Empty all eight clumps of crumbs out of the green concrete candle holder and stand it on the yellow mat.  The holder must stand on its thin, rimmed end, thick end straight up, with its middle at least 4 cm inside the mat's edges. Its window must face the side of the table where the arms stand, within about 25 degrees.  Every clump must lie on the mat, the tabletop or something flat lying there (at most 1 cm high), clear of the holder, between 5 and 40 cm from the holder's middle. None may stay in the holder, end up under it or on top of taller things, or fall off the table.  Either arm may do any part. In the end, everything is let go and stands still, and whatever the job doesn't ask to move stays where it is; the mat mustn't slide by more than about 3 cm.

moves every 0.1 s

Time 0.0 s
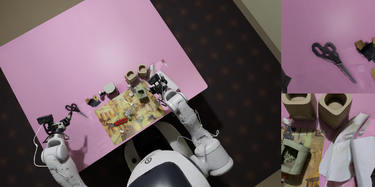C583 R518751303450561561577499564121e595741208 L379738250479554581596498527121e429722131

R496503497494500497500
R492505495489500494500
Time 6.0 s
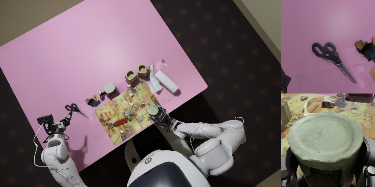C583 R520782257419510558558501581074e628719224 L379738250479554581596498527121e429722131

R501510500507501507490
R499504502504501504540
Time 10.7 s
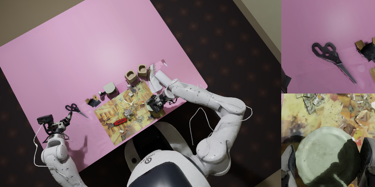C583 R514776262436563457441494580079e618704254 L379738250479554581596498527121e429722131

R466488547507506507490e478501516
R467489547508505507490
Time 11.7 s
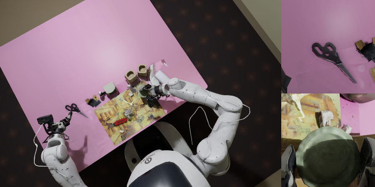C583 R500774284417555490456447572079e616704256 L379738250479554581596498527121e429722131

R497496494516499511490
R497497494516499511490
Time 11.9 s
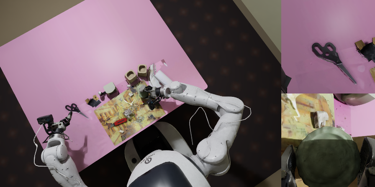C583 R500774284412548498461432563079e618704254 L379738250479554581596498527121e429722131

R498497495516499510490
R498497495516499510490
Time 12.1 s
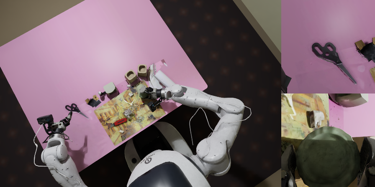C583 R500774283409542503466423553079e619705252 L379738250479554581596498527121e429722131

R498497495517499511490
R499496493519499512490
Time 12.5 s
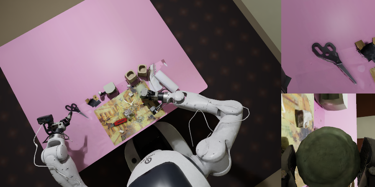C583 R501773281404524512480406527079e620708250 L379738250479554581596498527121e429722131

R502490489525500515490
R502490488525500515490
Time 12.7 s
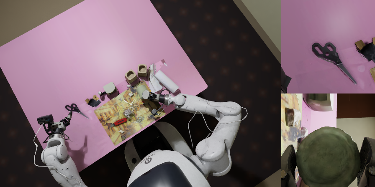C583 R502771279402511516491401508079e619711248 L379738250479554581596498527121e429722131

R502491489525500515490
R501494494514500509490e495516489
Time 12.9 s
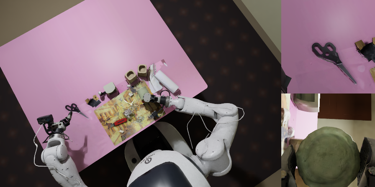C583 R503770277401500516499400492079e618714246 L379738250479554581596498527121e429722131

R499497499503500503490e499508493
R497494503
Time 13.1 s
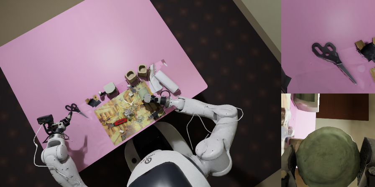C583 R503770277401499516499400491079e618715245 L379738250479554581596498527121e429722131

R497494501
R497494500
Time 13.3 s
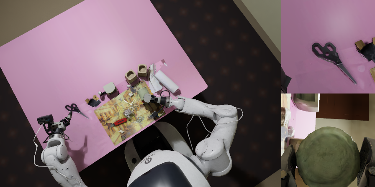C583 R503770277401499516500400491079e618715245 L379738250479554581596498527121e429722131

R497493501
R497494501
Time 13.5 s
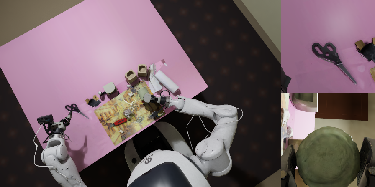C583 R503770277401498516500400491079e618715245 L379738250479554581596498527121e429722131

R498496500
R499497500
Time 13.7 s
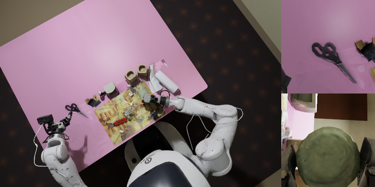C583 R503769277401498516501400491079e618715245 L379738250479554581596498527121e429722131

R499499501
hold
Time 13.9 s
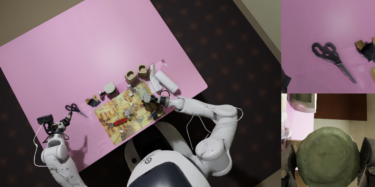C583 R502769277401497516501400490079e618715245 L379738250479554581596498527121e429722131

hold
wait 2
R506501492489500494490
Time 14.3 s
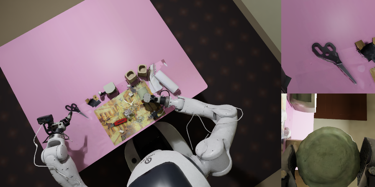C583 R503769277401500517499400494079e619714245 L379738250479554581596498527121e429722131

R511501484478499488490
R514500476475498486490
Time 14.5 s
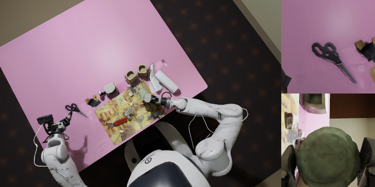C583 R505770274402512516490401511079e623709245 L379738250479554581596498527121e429722131

R514500476475498486490
R513499477475498486490
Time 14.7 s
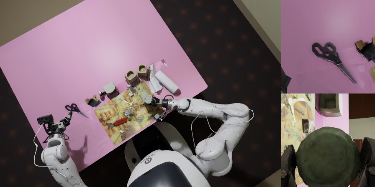C583 R508771269404525511479407529079e627703246 L379738250479554581596498527121e429722131

R513499480475498486490
R511498482475498486490
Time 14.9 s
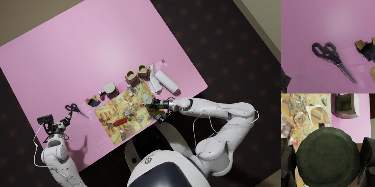C583 R510771266406534506472414542079e629699246 L379738250479554581596498527121e429722131

R511497484476499486490
R509497485476499487490
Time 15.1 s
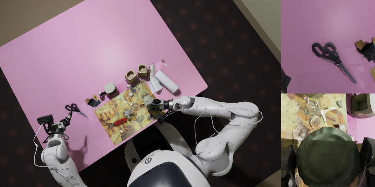C583 R513771262411546496461431560079e631694247 L379738250479554581596498527121e429722131

R509499485476498486490
R509501488476498486490
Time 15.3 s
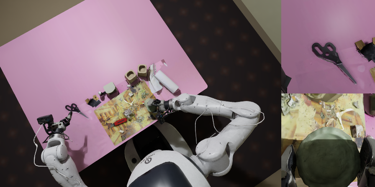C583 R515771258417554485453447571079e631693248 L379738250479554581596498527121e429722131

R508503490476499486490
R507507492477499485490
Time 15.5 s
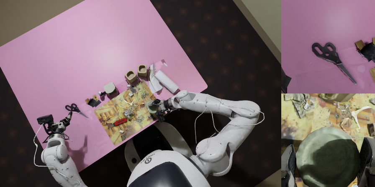C583 R517773255424559475448467579079e629694249 L379738250479554581596498527121e429722131

R505508491477499486490
R503510495481499489490
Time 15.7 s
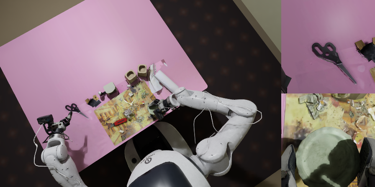C583 R518774254430561464445485582079e627696250 L379738250479554581596498527121e429722131

R502514496484499490490
R501515498490500493490
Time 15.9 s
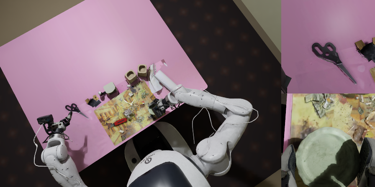C583 R518777253433562459444496583079e624699251 L379738250479554581596498527121e429722131

R500514498495500497490
R502509498497500499538
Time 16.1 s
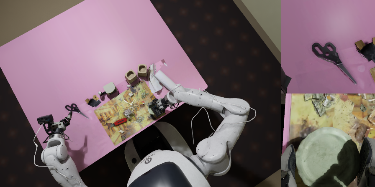C583 R518779254434562457445499583081e623701252 L379738250479554581596498527121e429722131

R502504497498499499538
R502502497499499499532
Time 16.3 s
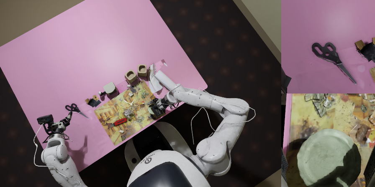C583 R518779253434561457444499583108e622701252 L379738250479554581596498527121e429722131

R502502498499500499513
R503502498
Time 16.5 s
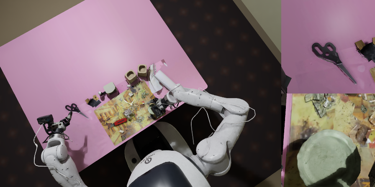C583 R518779253434561456445500583115e622701252 L379738250479554581596498527121e429722131

R503503498
R503503498
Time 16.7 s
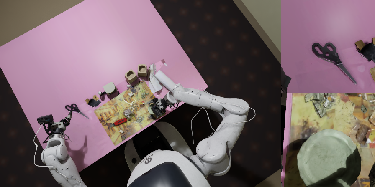C583 R518779253434561456445500583115e622701252 L379738250479554581596498527121e429722131

R502502499
R502501499
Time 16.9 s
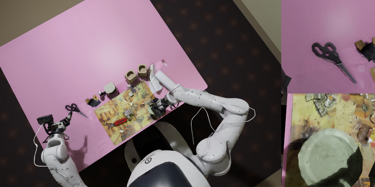C583 R518780253434562456445500583115e622701252 L379738250479554581596498527121e429722131

hold
hold
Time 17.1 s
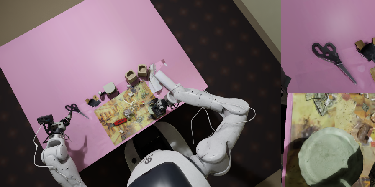C583 R519780253435562456445500583115e623701252 L379738250479554581596498527121e429722131

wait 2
R508488505
R517475511501500501500
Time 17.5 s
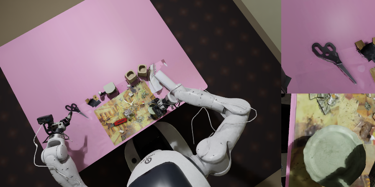C583 R521777254435562456444501583115e624699251 L379738250479554581596498527121e429722131

R521472515508500505500
R522476512513500507500
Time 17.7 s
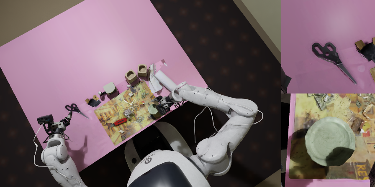C583 R525772257432562460445492583115e629692250 L379738250479554581596498527121e429722131

R525483504519500511500
R526487501525500515500
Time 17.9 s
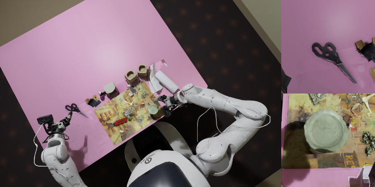C583 R529768259425560471447472580115e634684247 L379738250479554581596498527121e429722131

R528493494526499516500
R526495491525498516500
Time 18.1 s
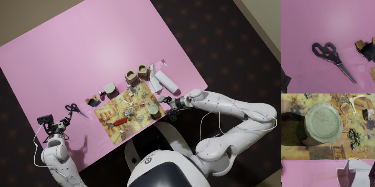C583 R534766259418554483452450572115e637677244 L379738250479554581596498527121e429722131

R519501486525497516500
R513505483525497517500
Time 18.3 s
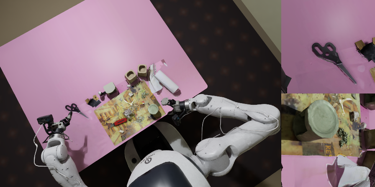C583 R537766257412546491458431559115e638674243 L379738250479554581596498527121e429722131

R508507478524496517500
R506509478525495517500
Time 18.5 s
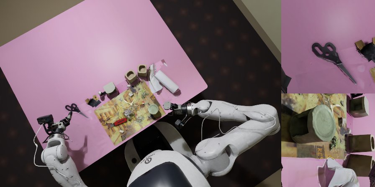C583 R538766253406535496467416542115e638677243 L379738250479554581596498527121e429722131

R503510478525495518500
R504511479524496517500
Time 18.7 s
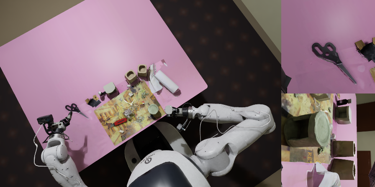C583 R539767249403522498478405524115e637683243 L379738250479554581596498527121e429722131

R503508487513498509500
R501505495502500502500
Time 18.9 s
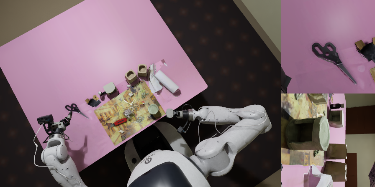C583 R540769247402518498482403517115e636686243 L379738250479554581596498527121e429722131

hold
hold
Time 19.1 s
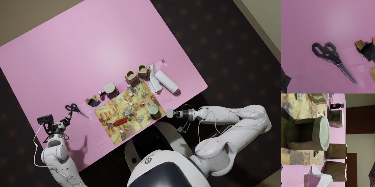C583 R540769247402518498482403517115e636686243 L379738250479554581596498527121e429722131

hold
hold
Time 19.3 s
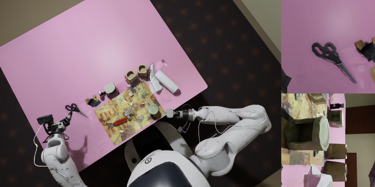C583 R540769247402518499482403517115e636687243 L379738250479554581596498527121e429722131

hold
hold
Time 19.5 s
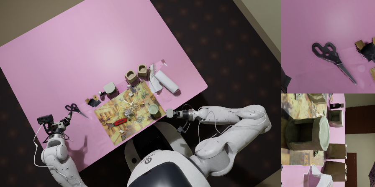C583 R540769247402518499482403517115e636687243 L379738250479554581596498527121e429722131

hold
hold
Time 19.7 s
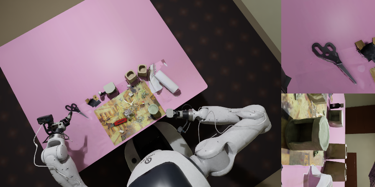C583 R539769247402518499482403517115e636687243 L379738250479554581596498527121e429722131

hold
hold
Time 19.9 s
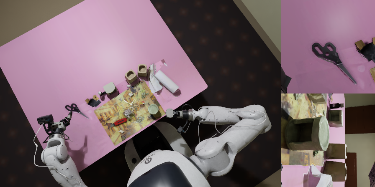C583 R539769247402518499482403517115e636687243 L379738250479554581596498527121e429722131

hold
hold
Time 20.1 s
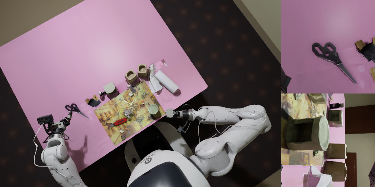C583 R539769247402518499482403517115e636687243 L379738250479554581596498527121e429722131

done
